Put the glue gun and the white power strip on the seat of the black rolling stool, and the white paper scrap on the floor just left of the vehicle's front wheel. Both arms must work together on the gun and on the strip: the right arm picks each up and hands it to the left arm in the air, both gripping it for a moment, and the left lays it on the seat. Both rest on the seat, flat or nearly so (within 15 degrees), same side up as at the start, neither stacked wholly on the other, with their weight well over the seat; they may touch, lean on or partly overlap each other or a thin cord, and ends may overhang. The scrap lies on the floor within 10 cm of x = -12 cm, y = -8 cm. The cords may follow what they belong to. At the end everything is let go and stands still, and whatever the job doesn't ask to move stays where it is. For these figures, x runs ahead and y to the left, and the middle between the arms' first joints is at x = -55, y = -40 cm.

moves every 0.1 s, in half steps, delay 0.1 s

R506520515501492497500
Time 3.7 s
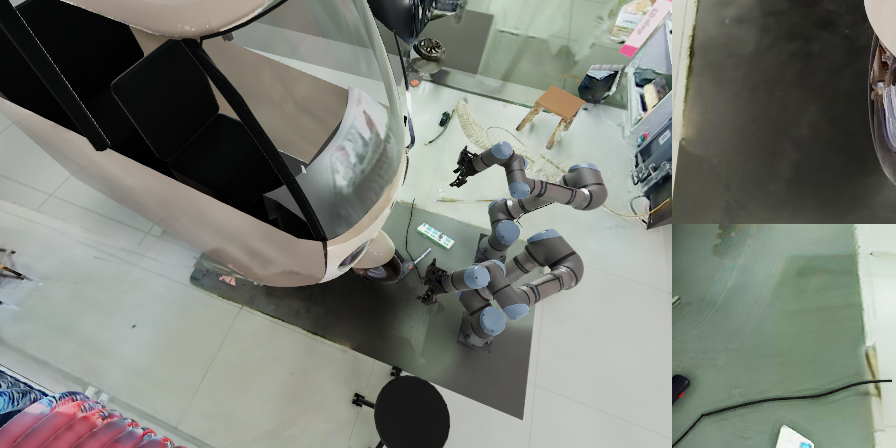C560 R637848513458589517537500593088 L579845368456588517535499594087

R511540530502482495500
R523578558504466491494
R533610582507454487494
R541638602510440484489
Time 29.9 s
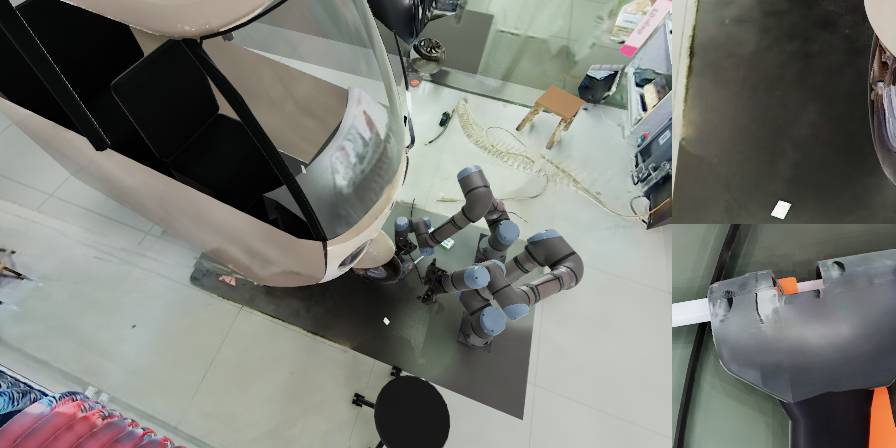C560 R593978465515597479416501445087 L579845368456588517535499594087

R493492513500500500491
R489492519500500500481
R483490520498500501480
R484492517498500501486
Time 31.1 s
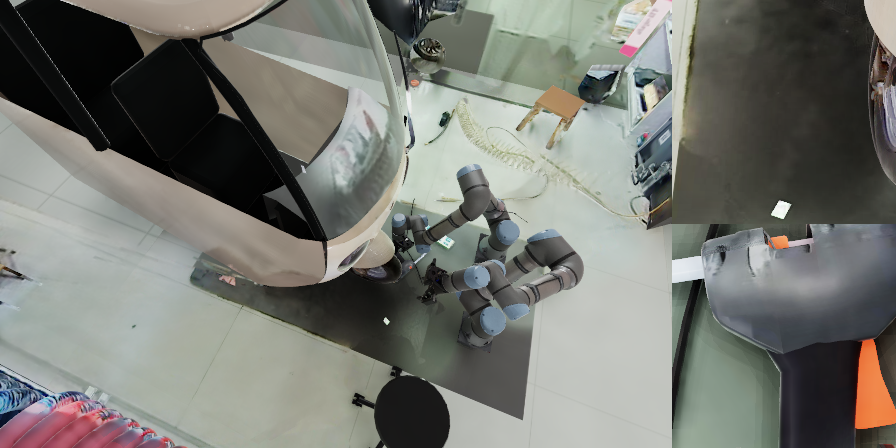C560 R589977469514597478416500445056 L579845368456588517535499594087

R494510501
R496512500
R497512499
R497510499
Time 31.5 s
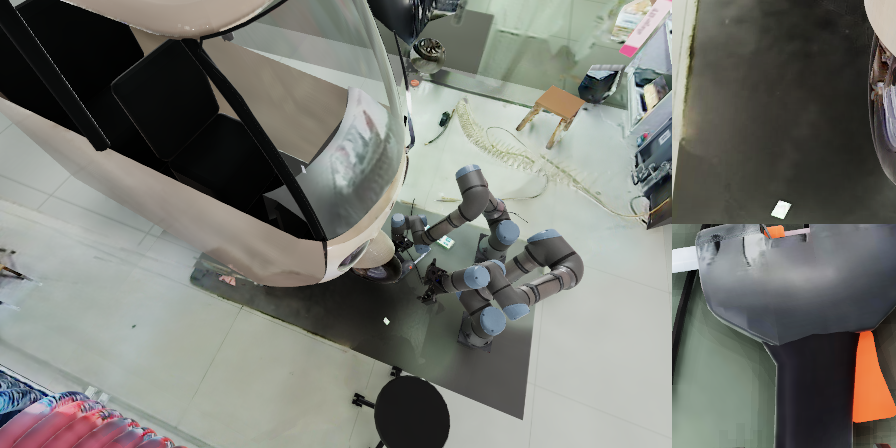C560 R588978469514597478416500445056 L579845368456588517535499594087

R497510499
R500500500
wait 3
R500500500
hold
R500502500
R500504500
R498504501
R498506501
R500508500
R500508500
R500508500
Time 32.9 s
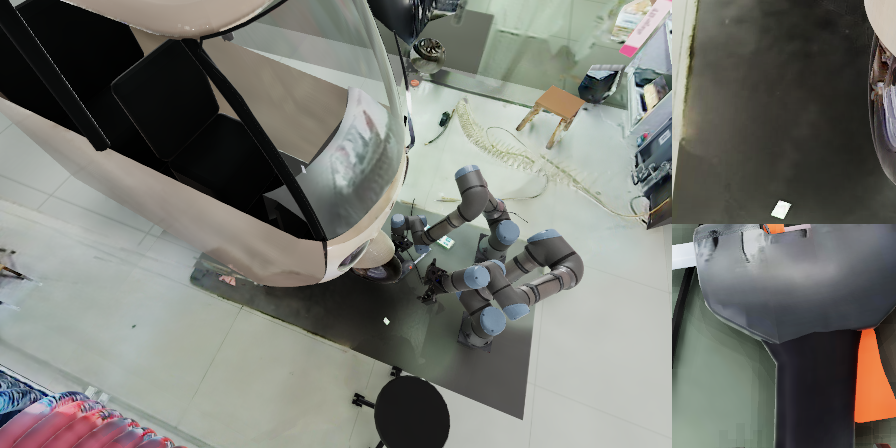C560 R588979469514597478416500445056 L579845368456588517535499594087

R500508500
R500508500
R500508500
R500508500
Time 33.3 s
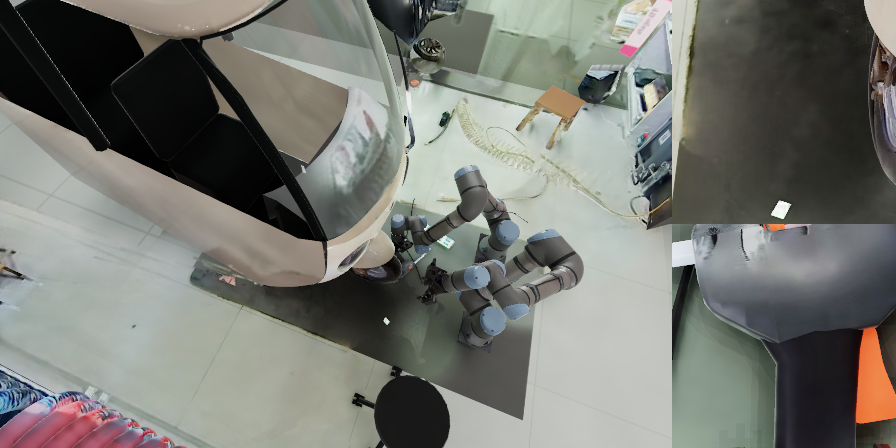C560 R588980469514597478416500445056 L579845368456588517535499594087

R500506500
R499506498
R499504498
R499504498
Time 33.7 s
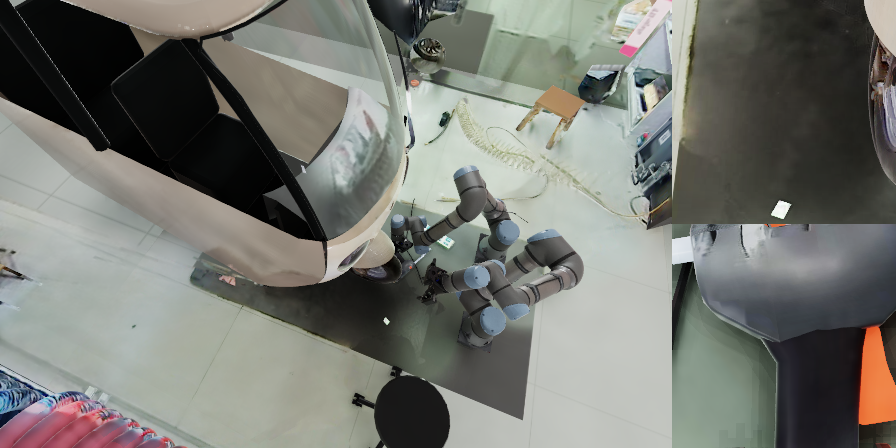C560 R588981469514597478416500445056 L579845368456588517535499594087

R499504498
R499504498
R500500500
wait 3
R500498500500500500460
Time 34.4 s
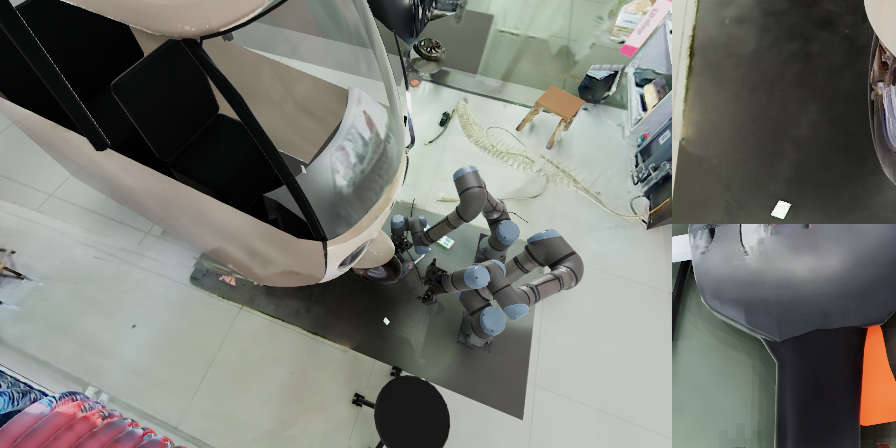C560 R588982469514597478416500445056 L579845368456588517535499594087

R500498500500500500460
R500498500500500500460
R501498502
R504498503500500500460
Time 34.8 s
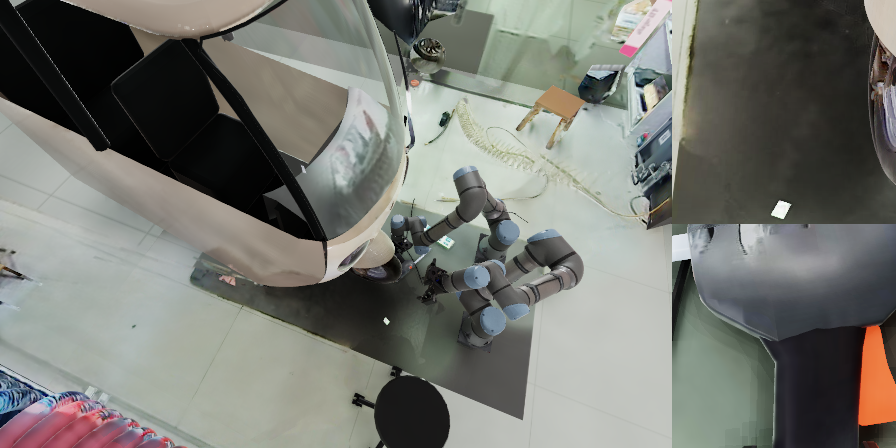C560 R588982469514597478416500445043 L579845368456588517535499594087

R506498504500500500460
R507498505500500500460
R507500505500500500460
R507500505
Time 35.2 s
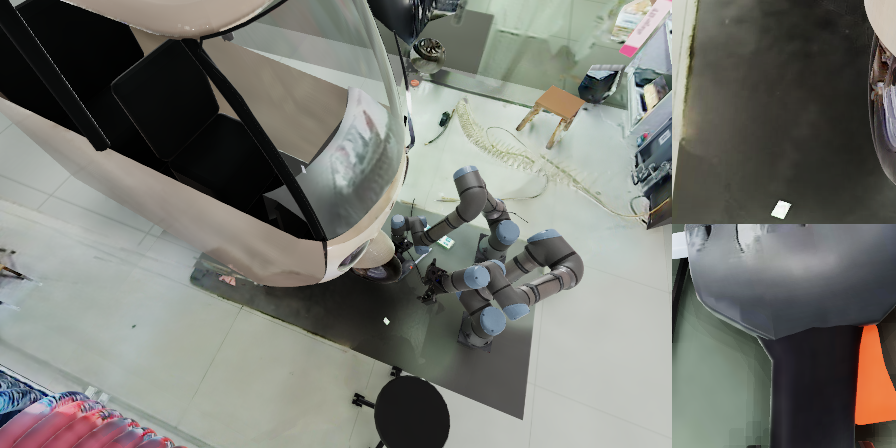C560 R589981470515597478416500445043 L579845368456588517535499594087

R507500505
R505500506
R505500506
R505500506
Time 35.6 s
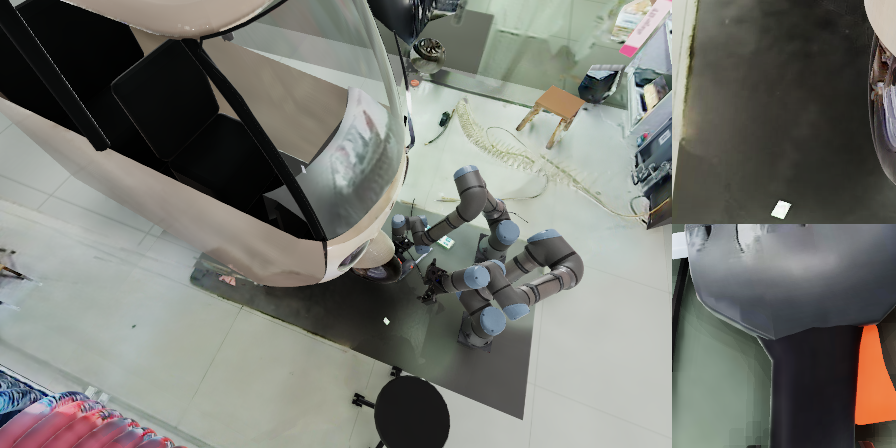C560 R590982470515597478416500445043 L579845368456588517535499594087

R505500506
R505498504
R505498504
R505498504
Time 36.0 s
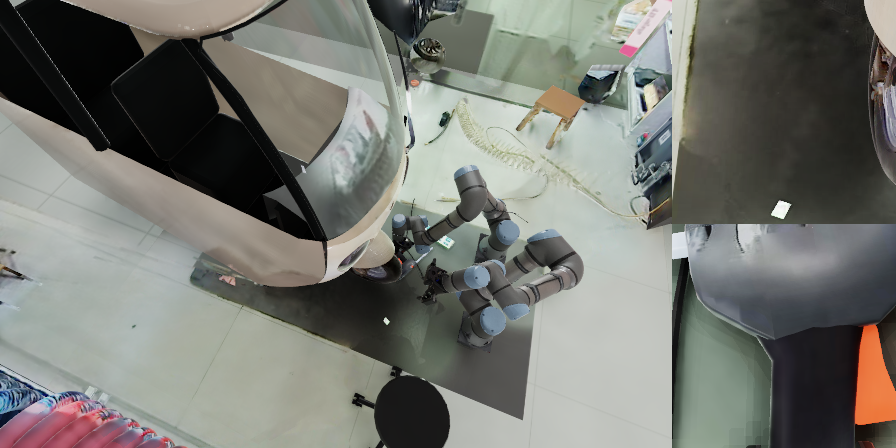C560 R591982471515597478416500445043 L579845368456588517535499594087

R505500506
R507500505
R505500504
R504500503
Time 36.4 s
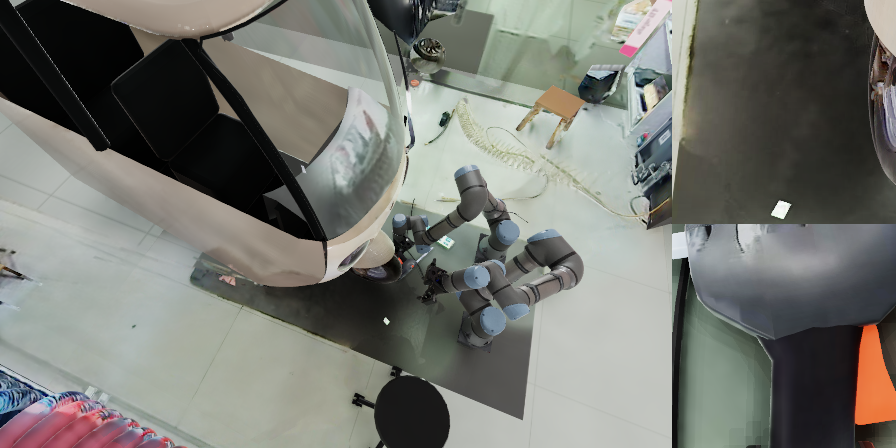C560 R591982471515597478416500445043 L579845368456588517535499594087

R501498502500500500535
R501498502500500500535
R501498502500500500535
R501500502500500500535
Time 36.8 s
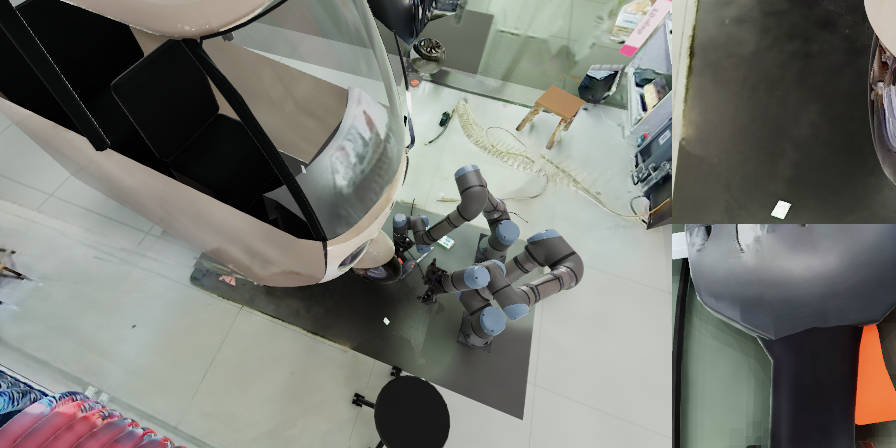C560 R592981471515597478417500445044 L579845368456588517535499594087

R501500502500500500533
R501500502500500500517
hold
hold
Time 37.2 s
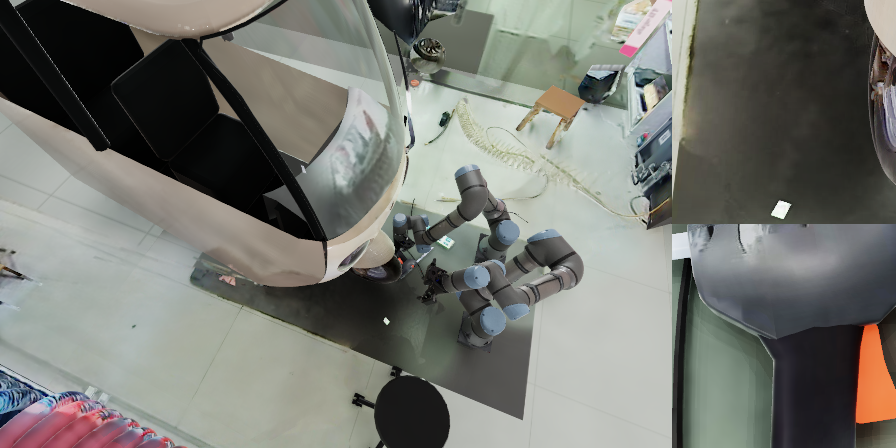C560 R592981472515597478417500445077 L579845368456588517535499594087

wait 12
R498502496
R500502496
R499502494
R498502492
R500504491
R500504491
R499504489
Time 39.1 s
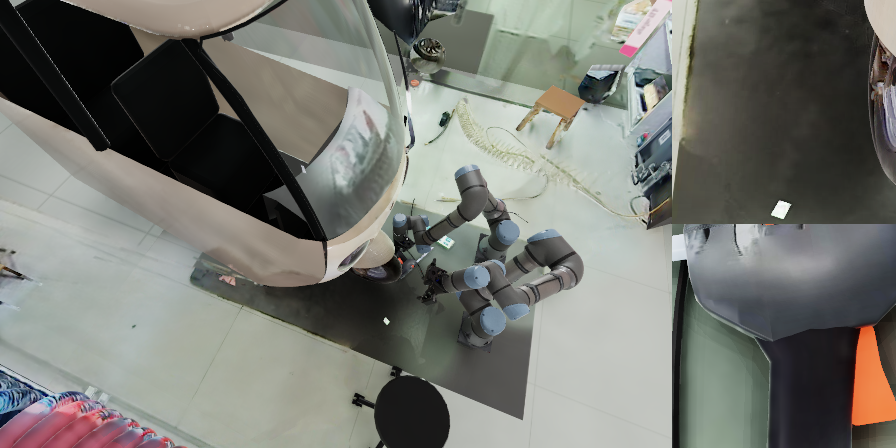C560 R591981471514597478416500445077 L579845368456588517535499594087

R502504490
R502504490
R503504489
R504504491
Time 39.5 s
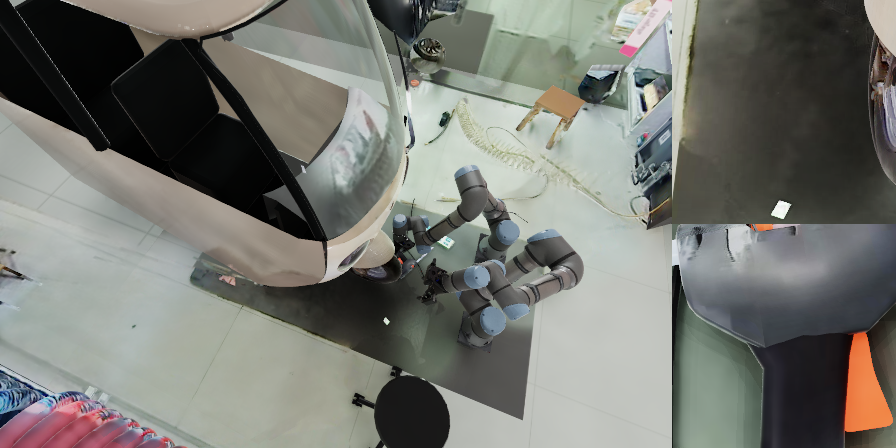C560 R591981470514597478416500445077 L579845368456588517535499594087

R504506491
R504504491
R504504491
R506504490
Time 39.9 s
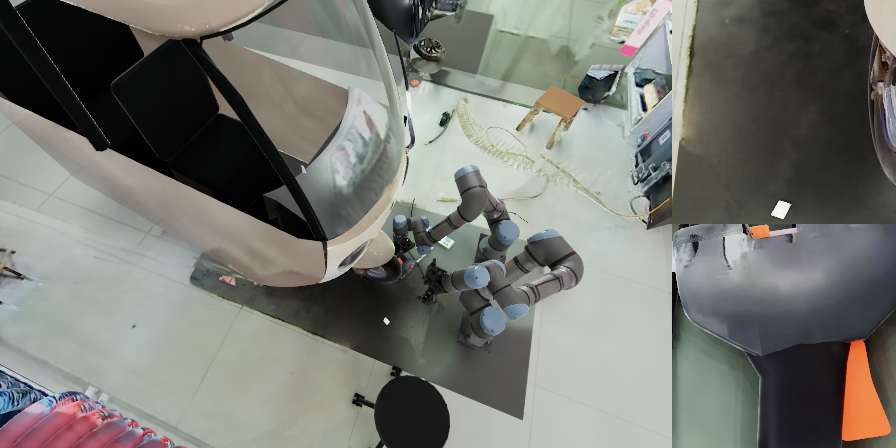C560 R591981469514597478416500445077 L579845368456588517535499594087

R504504491
R504504491
R504504491
R507504492
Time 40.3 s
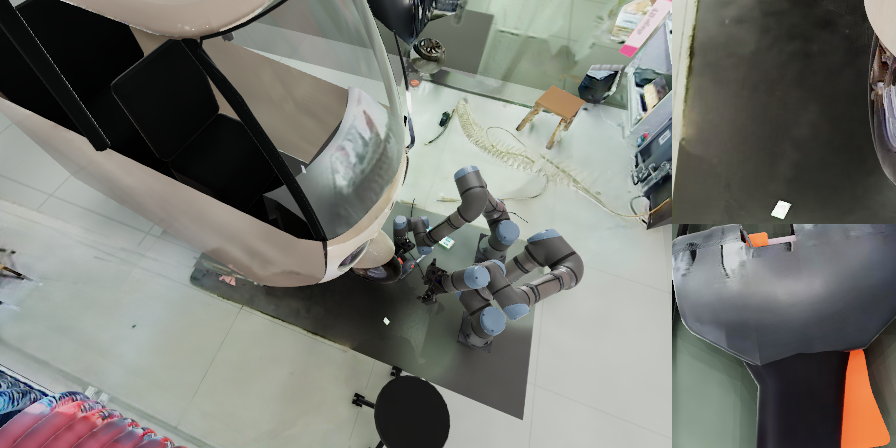C560 R592982468514597478416500445077 L579845368456588517535499594087

R507504492
R507504492
R507504492
R506502490
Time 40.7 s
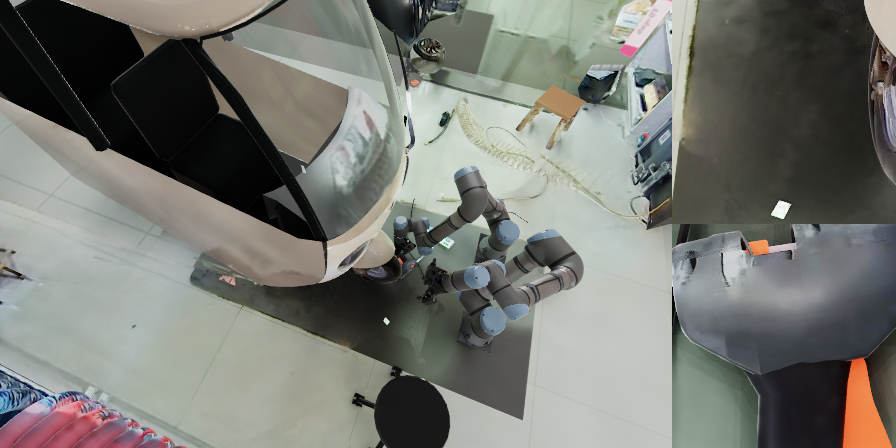C560 R592982467514597478416500445077 L579845368456588517535499594087

R504502491
R504502491
R504502491
R505502493
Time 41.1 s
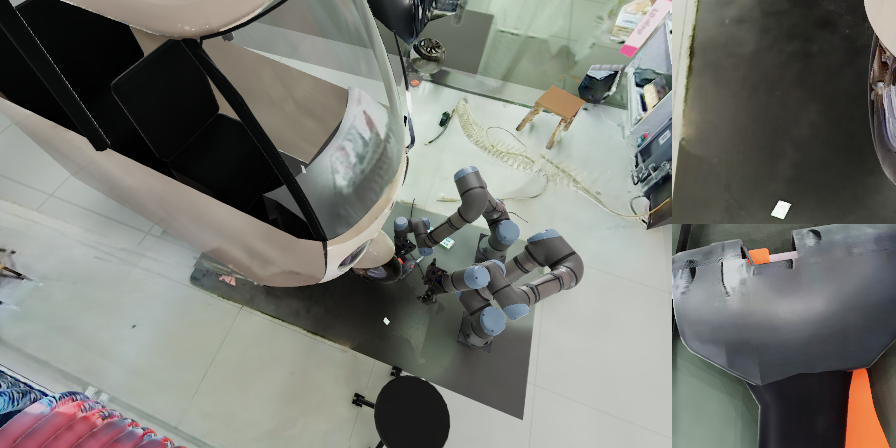C560 R593982467515597478416500445077 L579845368456588517535499594087

R505500493
R505500493
R504500491
R504500491
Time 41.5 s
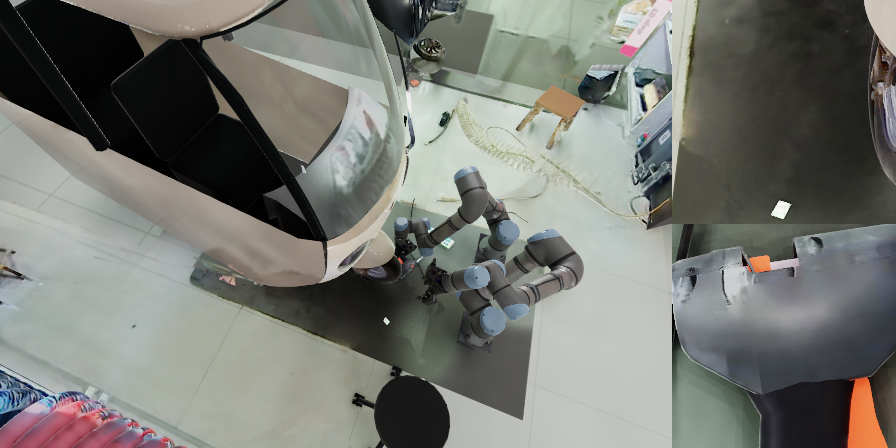C560 R594982466515597479416500445077 L579845368456588517535499594087

R504500491
R505500493
R507500492
R507500492
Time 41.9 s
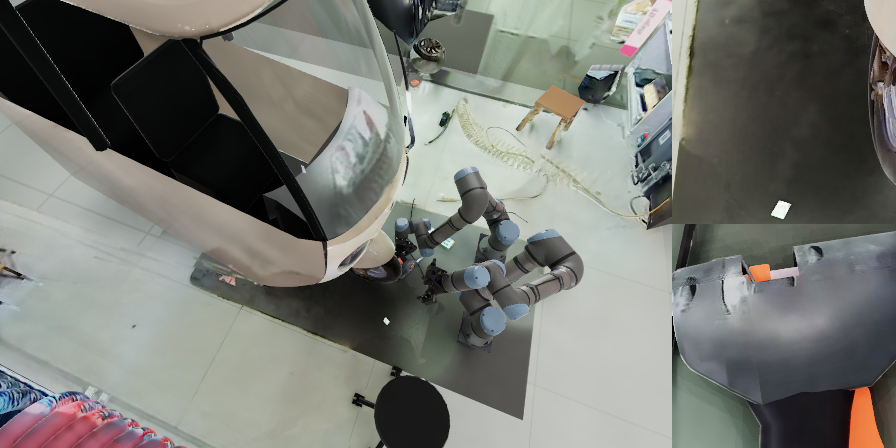C560 R594982465515597479416500445077 L579845368456588517535499594087

R507500492
R505500493
R505502493
R505502493
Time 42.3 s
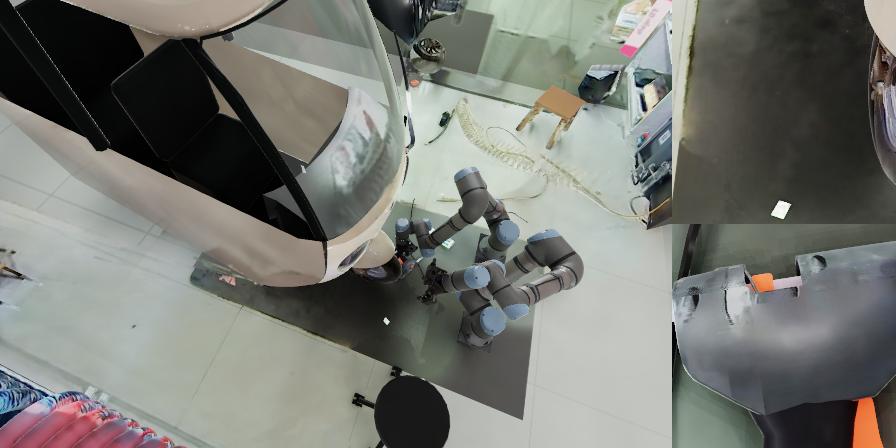C560 R595983465515597479416500445077 L579845368456588517535499594087

R505502493
R504500494
R504500494
R502500495
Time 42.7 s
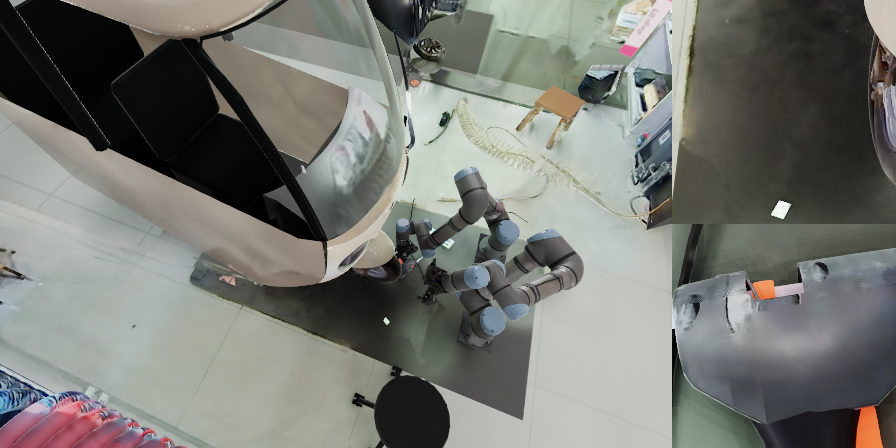C560 R595983464515597479416500445077 L579845368456588517535499594087

hold
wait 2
R501498497500502500460
R502496499500502500460
R502494499500502500460
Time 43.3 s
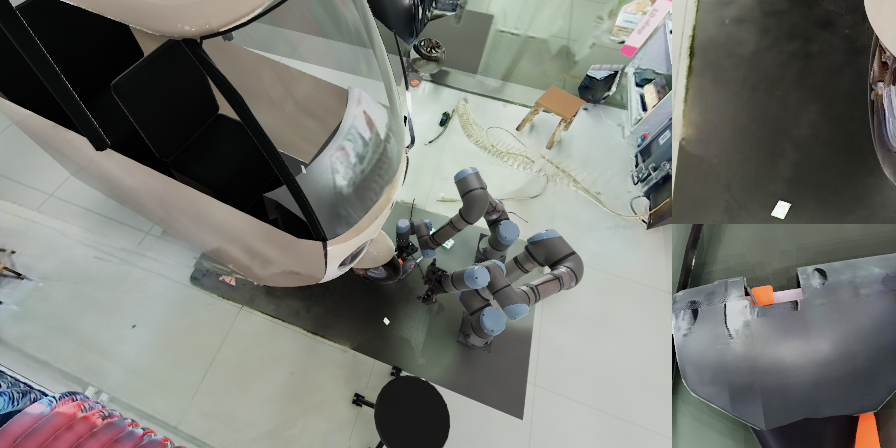C560 R596983463515597478416500445077 L579845368456588517535499594087

R502494499
R500496500500500500460
R500498500500500500460
R500498500500500500460
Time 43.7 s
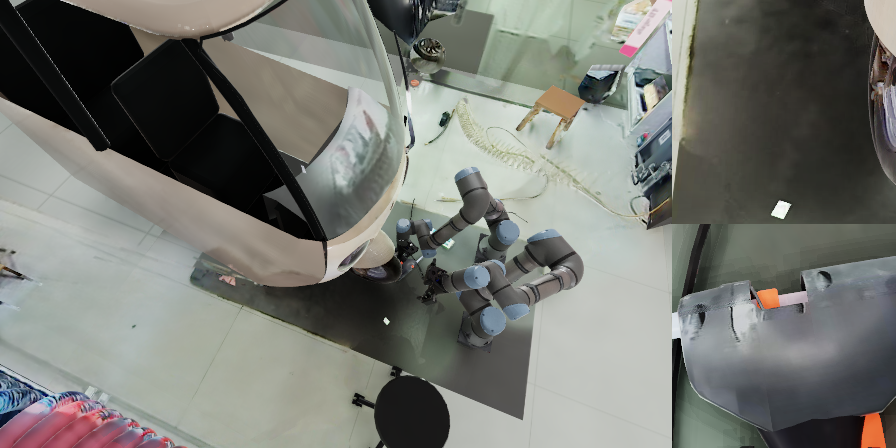C560 R596982463514597478416500446048 L579845368456588517535499594087

R500498500500500500460
R500500500500500500460
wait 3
R507486501
R516470501
R539466493
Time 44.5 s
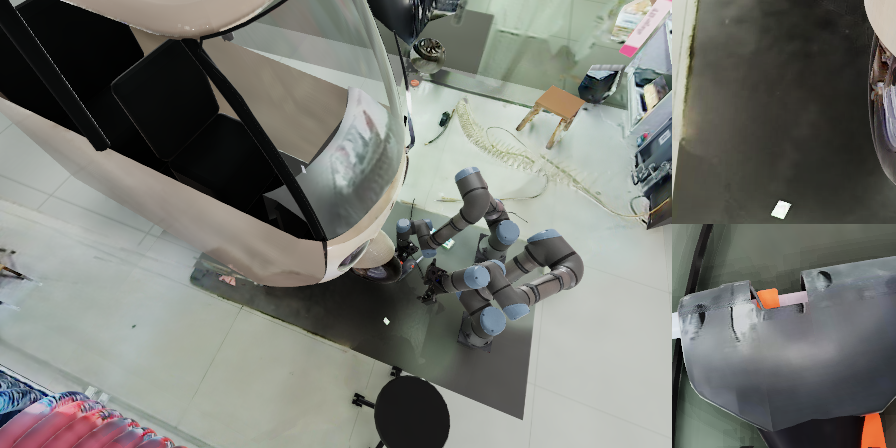C560 R596981463514597478416500446048 L579845368456588517535499594087

R561468487
R578472478
R589474472
R599466465 L508498512501494493500
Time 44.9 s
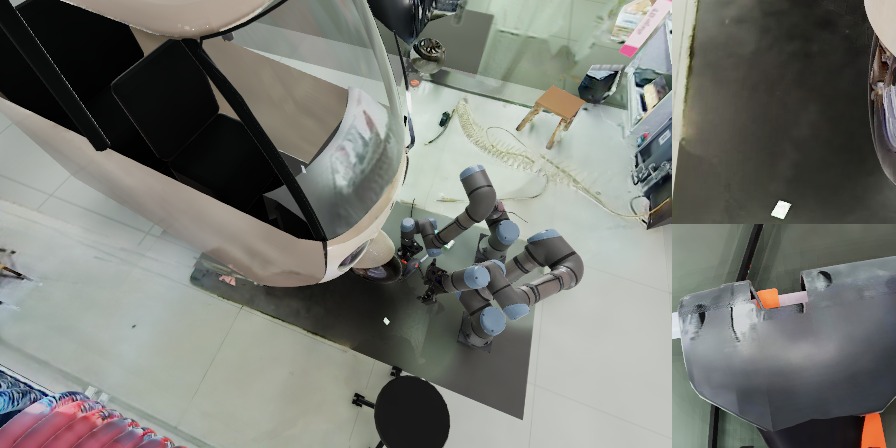C560 R602978462515597478416501446048 L579845368456588517535499594087

R605458460 L515496521502488486500
R599432460 L530490541504478473500
R591408462 L541486558506470463500
R572370470 L554484575508460453500
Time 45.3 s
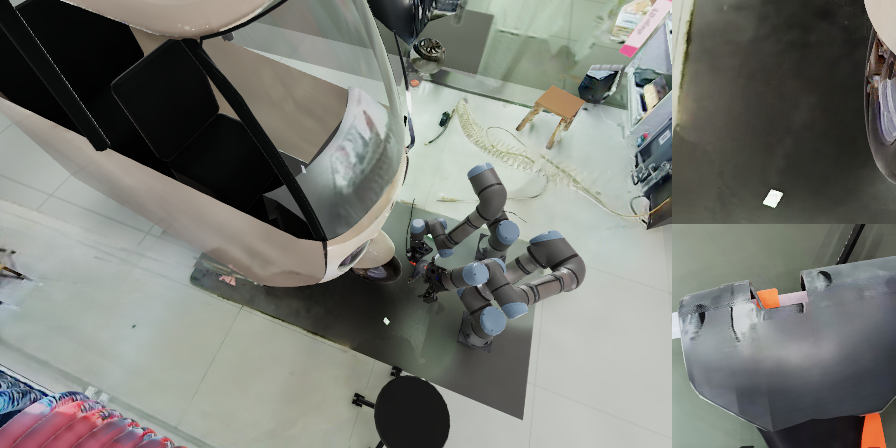C560 R616971457514597478416500446048 L582845371462591516529495596087

R560338476 L563480587508454446500
R547314483500504500490 L569480595508450442500
R539298484500506500490 L572478600509448439500
R536290486500510500490 L573476602508448437500
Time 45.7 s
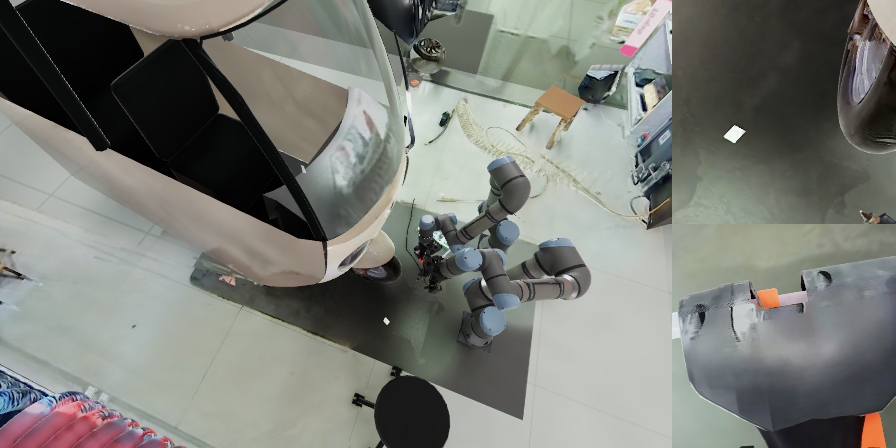C560 R623951454514597478416501446048 L589843382480597514508487599087

R529284487501512502490 L574476604508446437500
R529282487501514502490 L575476603507446436500
R528282488500514500490 L576474605509446435500
R529280490500516500490 L576474605509446435500
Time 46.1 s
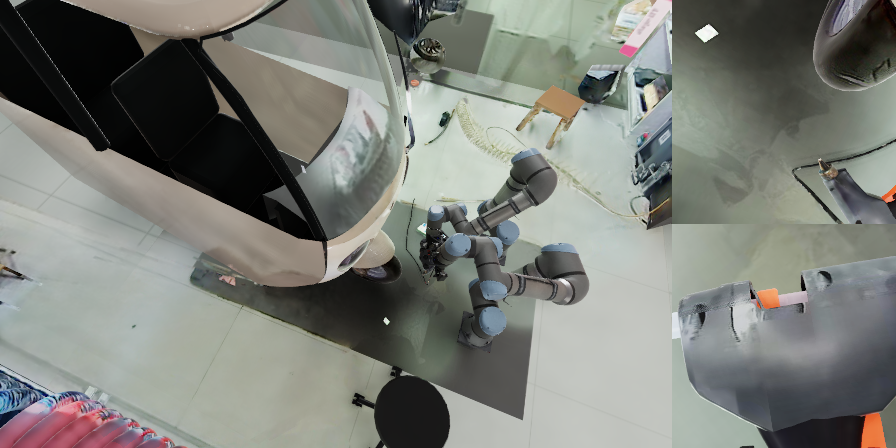C560 R626926452513597478413500451048 L598840394503599517482484597087

R529280490498516501490 L574474606509446435500
R528280488498516501490 L574474606510446436500
R528280488498516501490 L573474607510446436500
R528280488500516500490 L568474598508450442500
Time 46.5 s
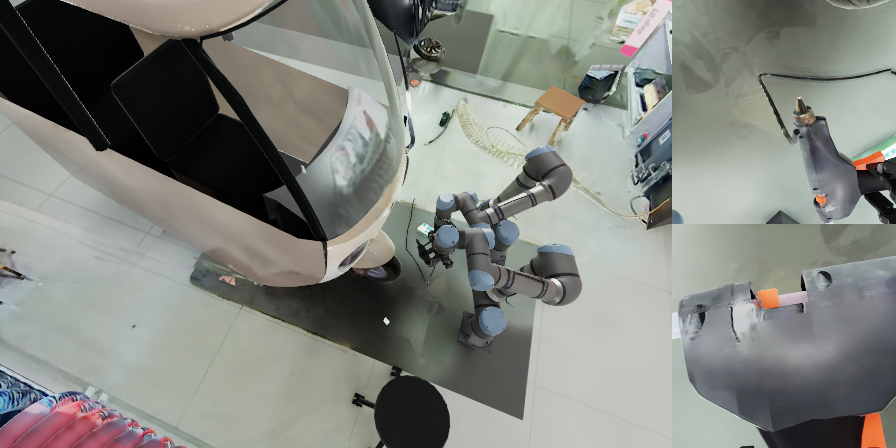C560 R629899451511597477410500457048 L607837407525594524457488589087

R529280487500516500490 L563476591508454446500
R529292490500516500490 L549480574507464456500
R527306491500514500490 L539484559504472464500
R520340492500512500490 L526490538503482476500
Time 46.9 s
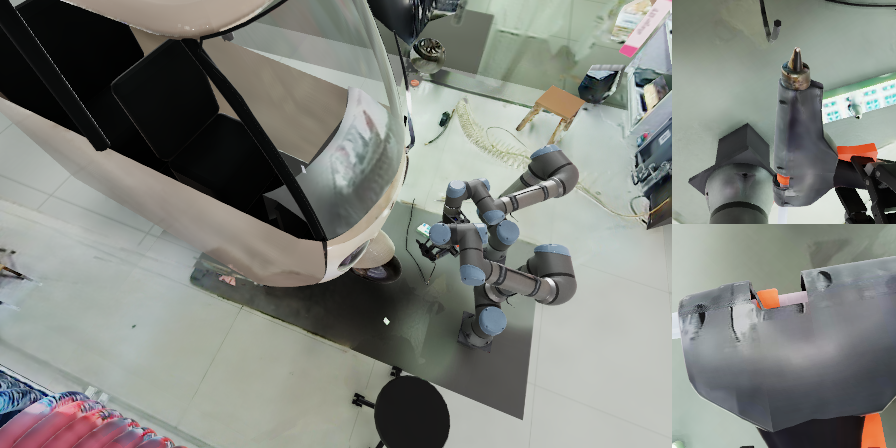C560 R632874449510597476407500463048 L614835418539586533440497580087

R517370494500510500490 L516494523502488486500
R512412496500506500490 L509496513501494493500
R507446496 L504498507
R504470498 L502498504
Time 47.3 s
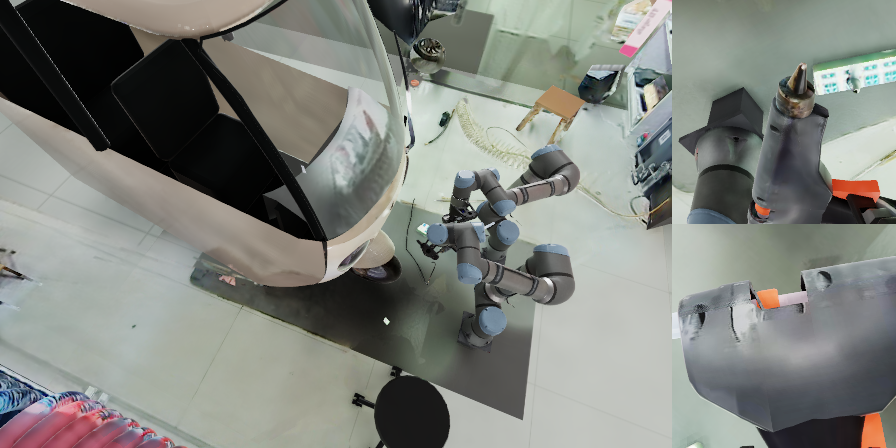C560 R634860449509597476406501466048 L616834420542583536436500577087

R502484499
R500492500
R500496500
hold
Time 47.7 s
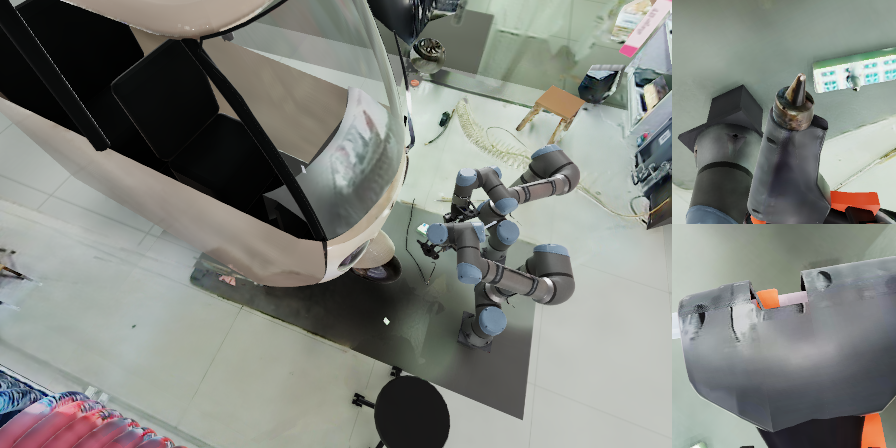C560 R634858449509597476406501466048 L616834421543583536436500577087

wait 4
L511522508
L523544518
L541578531
L556602543501500497500
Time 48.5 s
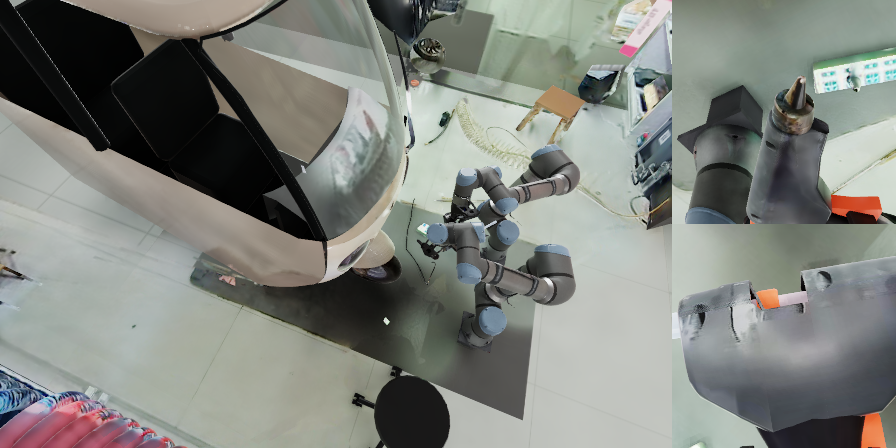C560 R634857449509597476406500466048 L617836421543583536436500577087

L559606544
L555600541
L548588536
L541578533
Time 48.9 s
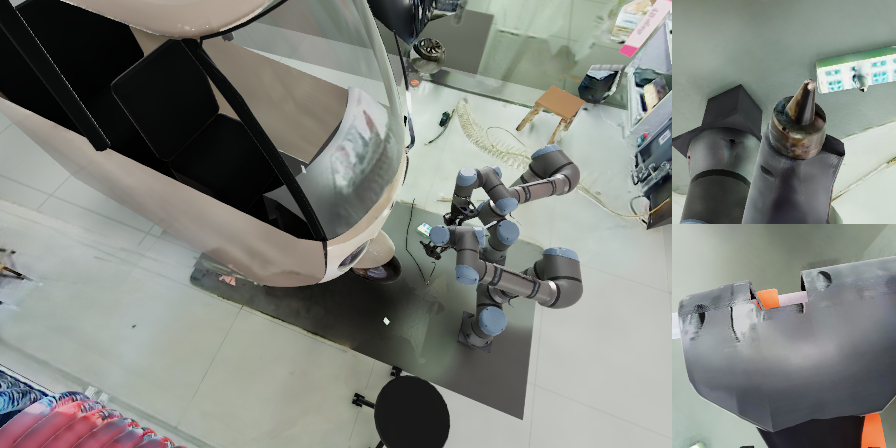C560 R634857449509597476406500466048 L623848426543583536436500577087

L537568528
L534562527
L525546519
L518530513
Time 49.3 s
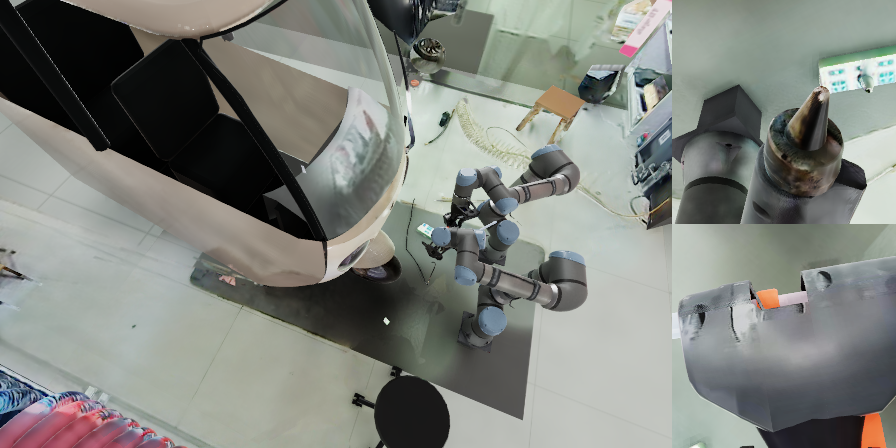C560 R634858449509597476406500466048 L628856430544583536436500577087

L511518508500498500460
L506508504500498500460
L504504503500498500460
hold
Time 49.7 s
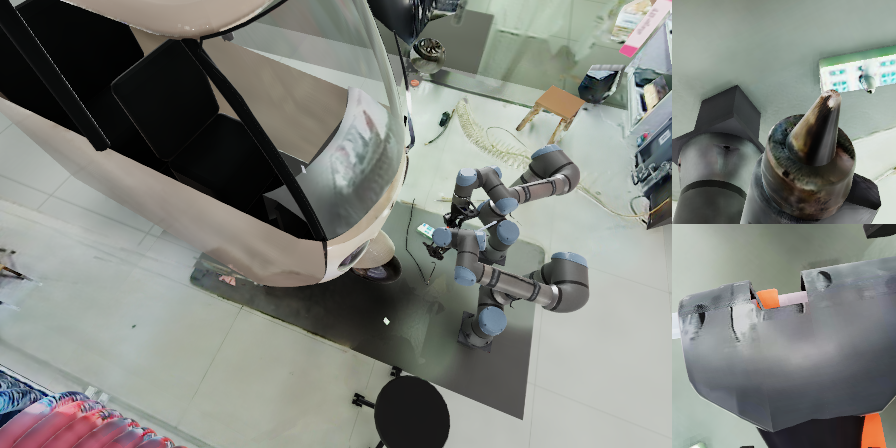C560 R634858449509597476406500466048 L630859431543583536436500576078

L500502500500500500460
L500500500500500500460
R500498496 L498500501500500500460
R500498496 L498500501500500500460
